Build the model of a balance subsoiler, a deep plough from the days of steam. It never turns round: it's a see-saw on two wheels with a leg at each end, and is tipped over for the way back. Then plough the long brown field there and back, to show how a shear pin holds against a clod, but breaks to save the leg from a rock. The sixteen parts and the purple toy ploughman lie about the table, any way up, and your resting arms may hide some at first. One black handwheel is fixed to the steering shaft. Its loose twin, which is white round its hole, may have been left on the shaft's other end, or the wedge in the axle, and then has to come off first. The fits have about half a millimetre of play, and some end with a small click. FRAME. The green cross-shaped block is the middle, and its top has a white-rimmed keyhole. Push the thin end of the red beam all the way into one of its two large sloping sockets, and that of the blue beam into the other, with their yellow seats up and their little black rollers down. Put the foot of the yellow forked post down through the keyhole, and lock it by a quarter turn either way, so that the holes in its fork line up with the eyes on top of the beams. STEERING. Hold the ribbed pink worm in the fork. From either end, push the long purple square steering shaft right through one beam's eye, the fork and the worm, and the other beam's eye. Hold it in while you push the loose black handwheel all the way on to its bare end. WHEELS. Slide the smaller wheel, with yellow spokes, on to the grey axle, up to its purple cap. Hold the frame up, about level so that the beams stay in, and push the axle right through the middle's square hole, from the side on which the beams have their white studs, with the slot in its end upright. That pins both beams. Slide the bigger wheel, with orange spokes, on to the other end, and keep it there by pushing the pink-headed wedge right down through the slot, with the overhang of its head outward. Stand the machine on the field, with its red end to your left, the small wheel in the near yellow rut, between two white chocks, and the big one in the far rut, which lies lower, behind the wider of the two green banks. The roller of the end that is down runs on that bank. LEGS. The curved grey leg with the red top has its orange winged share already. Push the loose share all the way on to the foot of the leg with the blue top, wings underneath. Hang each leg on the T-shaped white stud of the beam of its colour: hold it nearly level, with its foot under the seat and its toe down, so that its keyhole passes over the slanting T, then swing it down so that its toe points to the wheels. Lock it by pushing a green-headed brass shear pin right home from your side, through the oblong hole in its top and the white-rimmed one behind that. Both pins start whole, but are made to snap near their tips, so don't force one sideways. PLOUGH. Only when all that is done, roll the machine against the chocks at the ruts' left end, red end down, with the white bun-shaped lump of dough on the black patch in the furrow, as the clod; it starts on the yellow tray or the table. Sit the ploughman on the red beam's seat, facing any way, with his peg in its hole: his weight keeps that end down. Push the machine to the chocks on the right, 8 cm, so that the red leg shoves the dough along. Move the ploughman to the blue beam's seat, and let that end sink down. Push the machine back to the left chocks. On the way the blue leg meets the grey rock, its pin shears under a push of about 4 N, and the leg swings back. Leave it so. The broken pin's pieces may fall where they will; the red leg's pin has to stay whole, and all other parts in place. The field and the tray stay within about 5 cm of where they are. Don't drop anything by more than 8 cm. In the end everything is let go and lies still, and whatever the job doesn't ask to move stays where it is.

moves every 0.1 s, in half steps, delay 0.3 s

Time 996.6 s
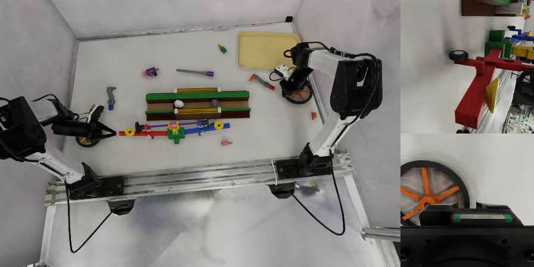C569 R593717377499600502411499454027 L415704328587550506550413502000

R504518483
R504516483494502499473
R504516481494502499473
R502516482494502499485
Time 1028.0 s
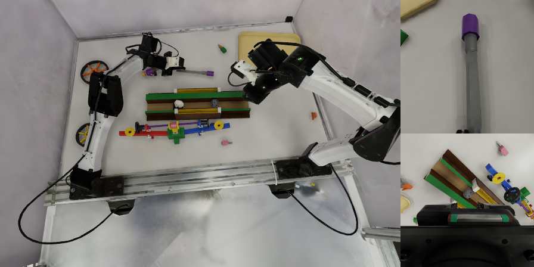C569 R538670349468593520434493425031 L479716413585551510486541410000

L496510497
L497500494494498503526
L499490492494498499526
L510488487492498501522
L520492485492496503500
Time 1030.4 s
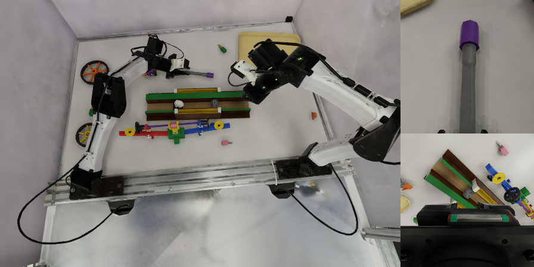C569 R538670349468593520434493425031 L485718410585553507486536408026

L501476506
L501476506
L501476506
L501476506504500497493
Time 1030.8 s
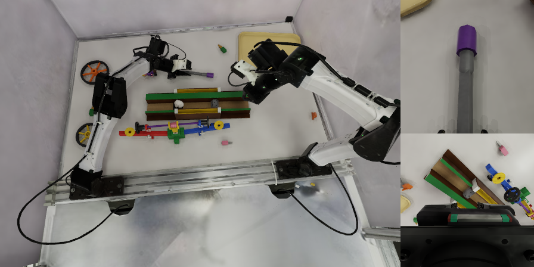C569 R538670349468593520434493425031 L486718410584554508485536408026

L501478506504500497493
L501478506504500497494
L501476508506500497500
L501476508506500497500
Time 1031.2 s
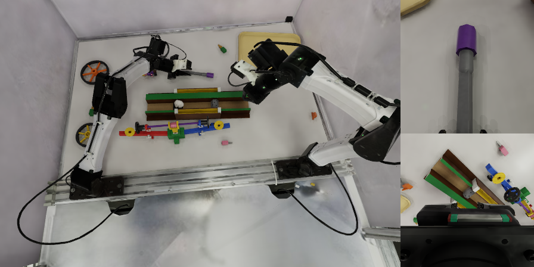C569 R538670349468593520434493425031 L486718409584554508485536408022

L501476506505500495500
L501478506505500495482
L501480504503500496482
L503486506503500496491
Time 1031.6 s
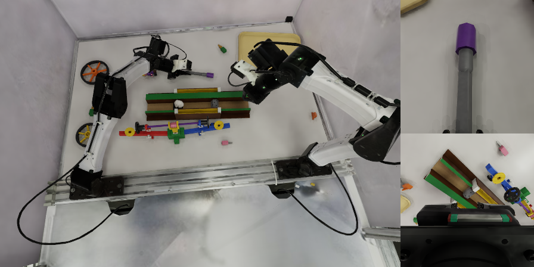C569 R538670349468593520434493425031 L486718410583555508485536408019

L503492506503500496491
L503492506503502496491
L501494504
L500496502
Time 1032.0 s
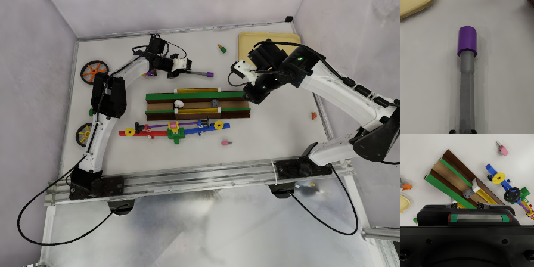C569 R538670349468593520434493425031 L486716410583555509486537408010

L502496502
L504496499
L504496499
hold
hold
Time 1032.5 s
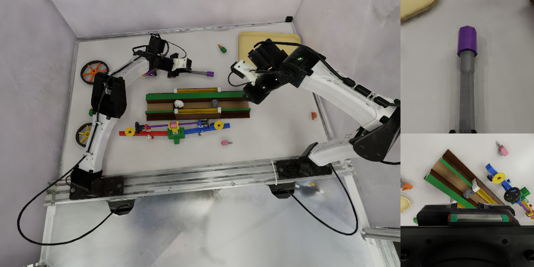C569 R538670349468593520434493425031 L486716410584554509486538409010

hold
hold
L498508498
L498510498
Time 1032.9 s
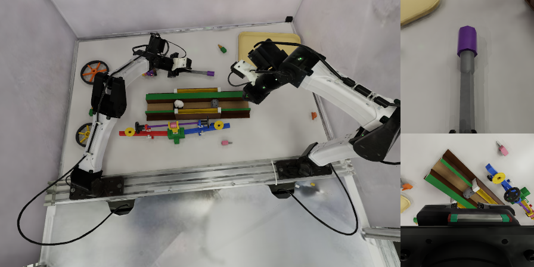C569 R538670349468593520434493425031 L487715410584553509486538409010

L498510498
L500510498
L500510498
L500510498
L498510498
L498510498
L498508498
L500508498
L500510498
L500508498
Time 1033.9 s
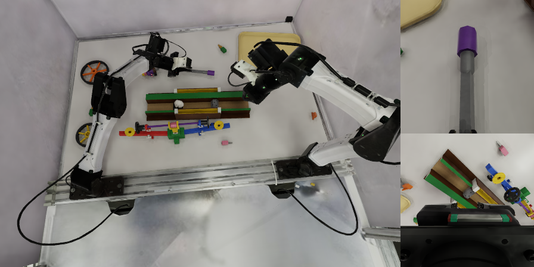C569 R538670349468593520434493425031 L487714410585552509485539409010

L498508498
L498508498
L498508498
L500508498
L497510494496494503491
L497512490496488503491
L495510493498478502491
L494490503502466502491
L495488507501456506491
L498486512503452506491
L498486516505450505491
L497486521507450505491
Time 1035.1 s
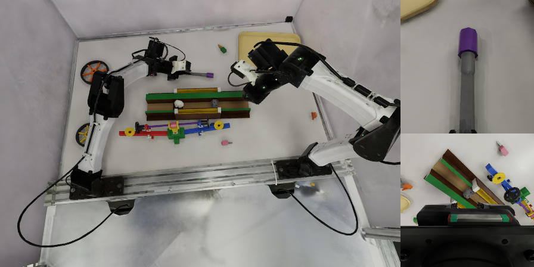C569 R538670349468593520434493425031 L486717408584552514491539408010

L495484523509452505491
L491484525507454505491
L490480530509462505491
L490478532509468505491
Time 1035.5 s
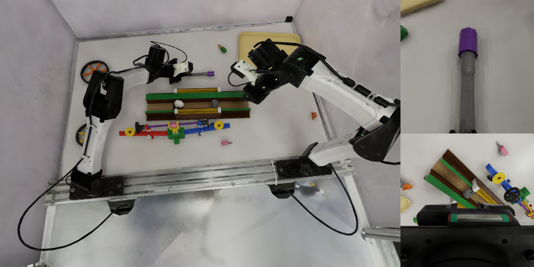C569 R538670349468593520434493425031 L487717407581552528507538408010

L488478528507474505491
L487478522507478505491
L488480518506482503491
L488480516506484503491
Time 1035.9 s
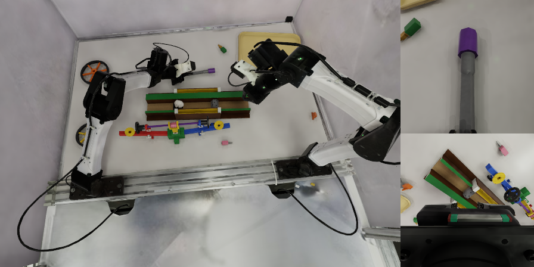C569 R538670349468593520434493425031 L488717409577552536516540410010

L490480513504486503491
L489480510504488503491
L491480509504490503491
L491480507504492503491
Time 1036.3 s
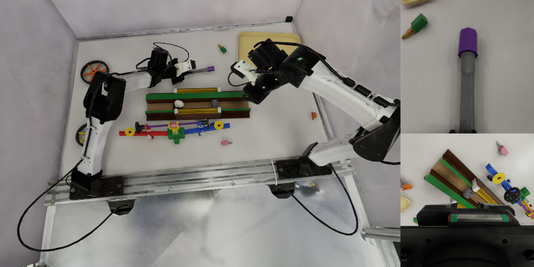C569 R538670349468593520434493425031 L487717411576552539519541411010

L495482509504494501491
L501484504
L504486501
L506486499
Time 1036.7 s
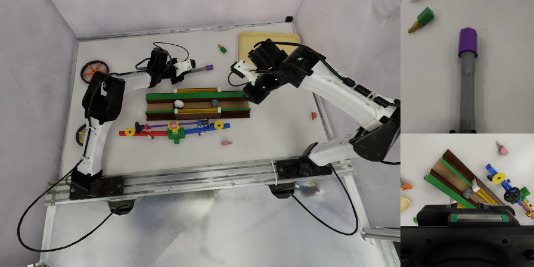C569 R538670349468593520434493425031 L485717412572554544522542412010

L508488497
L508488497
L506490497
L506494497
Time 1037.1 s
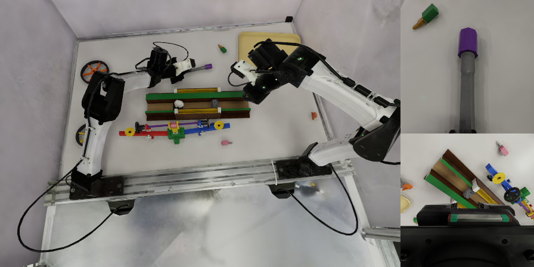C569 R538670349468593520434493425031 L485716412571554545523543413010

L506496497
L505498495
L504498497
hold
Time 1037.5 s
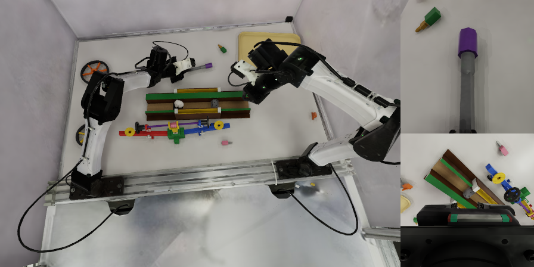C569 R538670349468593520434493425031 L485715412571553545523543413010

hold
hold
hold
hold
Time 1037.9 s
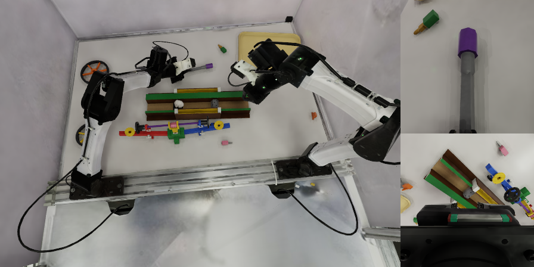C569 R538670349468593520434493425031 L486715412572553545523543412010

L500506500
L498512500500500500491
L496518501
L494524501498502500491
L492528501
L492530501
L490534501
L492536501
L490540503
